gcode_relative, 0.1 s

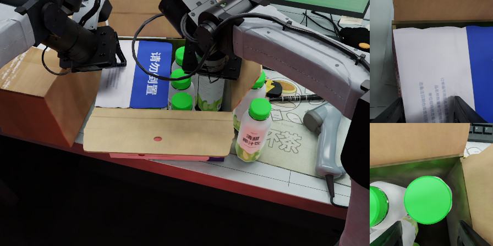R 382 -93 181, 52 -11 -85, -23 -97 -1, 49. L 392 105 190, 34 -38 -86, -20 -92 33, 44. Camera -121 -6 751, 54 -3 -84, -6 -100 0

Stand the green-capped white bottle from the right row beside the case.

T1 G91 G1 X3.4 Y-0.4 Z0.4 A0.0 B0.1 C-0.2 S50.8
T2 G91 G1 X0.0 Y0.0 Z0.0 A0.0 B-0.1 C0.0 S41.0
